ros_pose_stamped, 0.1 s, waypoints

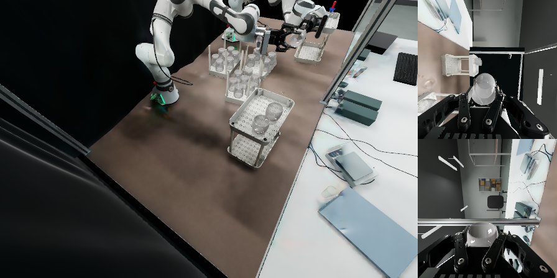R 696 -119 401, 99 13 0, 0 0 -100, 68. L 690 -56 401, 2 -100 0, 0 0 100, 60. Camera 854 -1148 861, -37 44 -82, 83 56 -7
right_pose: {position: {x: 0.6963, y: -0.1191, z: 0.4013}, orientation: {x: -0.531, y: 0.469, z: -0.466, w: 0.530}}
right_gripper: {position: 0.0683}
left_pose: {position: {x: 0.6899, y: -0.0565, z: 0.4014}, orientation: {x: 0.706, y: 0.007, z: 0.004, w: 0.708}}
left_gripper: {position: 0.0596}

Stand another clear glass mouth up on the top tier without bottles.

right_pose: {position: {x: 0.6961, y: -0.1195, z: 0.4014}, orientation: {x: -0.532, y: 0.469, z: -0.469, w: 0.527}}
right_gripper: {position: 0.0281}
left_pose: {position: {x: 0.6897, y: -0.0566, z: 0.4007}, orientation: {x: 0.706, y: 0.007, z: 0.005, w: 0.708}}
left_gripper: {position: 0.0195}
